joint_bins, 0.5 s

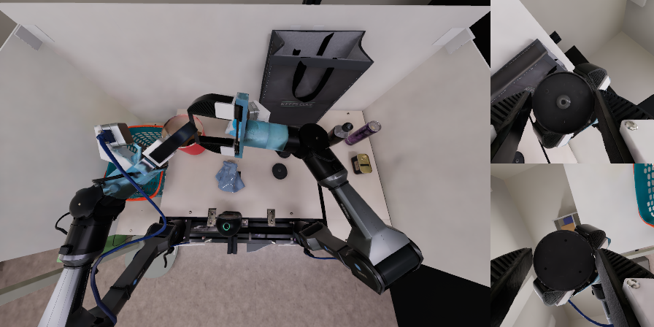R joints 26 86 -79 94 55 14, 275 80 418, 13 99 4, -32 8 -95, 75. L joints -6 52 -50 -97 43 41, 268 98 421, 66 -74 12, -52 -34 78, 72. Camera 110 -25 690, 28 0 -96, 1 -100 0

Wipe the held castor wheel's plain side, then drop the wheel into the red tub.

126 129 128 128 132 128 231 134 128 128 128 134 127 149
